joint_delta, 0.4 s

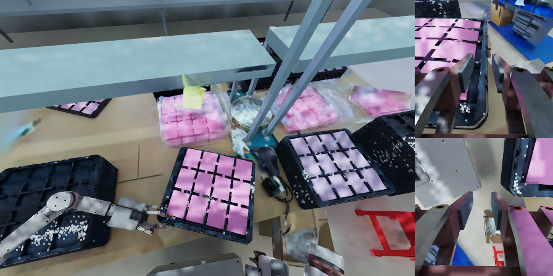R joints 126 -72 -125 -114 45 128 -17, 334 -219 151, -1 1 -100, 94 -34 -1, 27. L joints -122 -69 146 -77 -101 65 86, 497 49 146, -29 -84 -45, -95 32 1, 27. Torso joints 644. Base. Camera 466 -68 772, 51 -10 -85, -14 -99 3

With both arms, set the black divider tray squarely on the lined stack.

R500500500500500500500499 L492503498508499519505501 B500500500
